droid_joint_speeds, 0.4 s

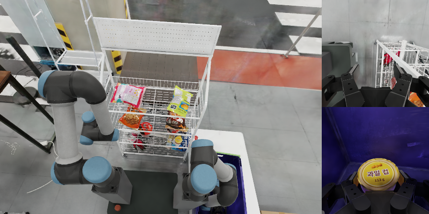R joints -274 54 45 156 -149 72, -101 -568 240, -86 -8 -50, -9 100 0, 71. L joints -175 -48 146 -195 -92 -88, 347 406 763, 12 -2 -99, 99 5 12, 64. Camera -196 -40 1943, 57 2 -82, 8 -100 3

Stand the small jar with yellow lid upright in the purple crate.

[0.00, 0.01, -0.01, 0.00, 0.00, 0.00, 0.27, 0.00, 0.00, 0.00, 0.00, 0.00, 0.00, 0.26]
